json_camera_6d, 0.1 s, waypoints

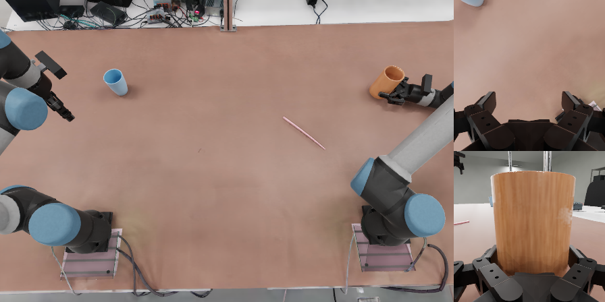R 676 -286 1181, -93 -31 19, 36 -86 36, 85. L -504 -126 828, 2 39 92, 75 60 -28, 85. Camera 1033, -1 -38 -92
{"right": {"position": [0.676, -0.286, 1.181], "rotation": [-0.052, -0.399, -0.916, 0.358, -0.863, 0.356], "gripper": 0.085}, "left": {"position": [-0.504, -0.126, 0.828], "rotation": [0.660, -0.696, 0.282, 0.751, 0.601, -0.276], "gripper": 0.085}}

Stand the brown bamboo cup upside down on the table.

{"right": {"position": [0.673, -0.286, 1.179], "rotation": [-0.054, -0.399, -0.915, 0.355, -0.865, 0.356], "gripper": 0.045}, "left": {"position": [-0.504, -0.126, 0.828], "rotation": [0.660, -0.696, 0.282, 0.751, 0.601, -0.276], "gripper": 0.085}}
